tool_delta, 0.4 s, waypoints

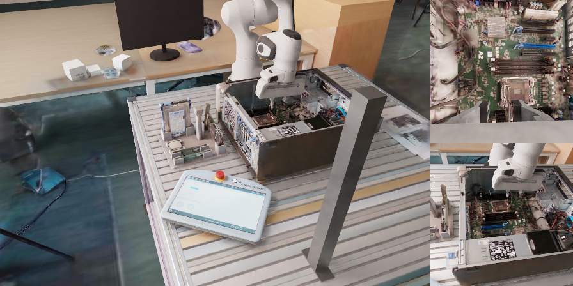R 255 713 1208, -7 100 -4, -94 -8 -32, 30. Camera 812, 0 60 80, 100 0 0

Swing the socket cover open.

R497485501500499502499
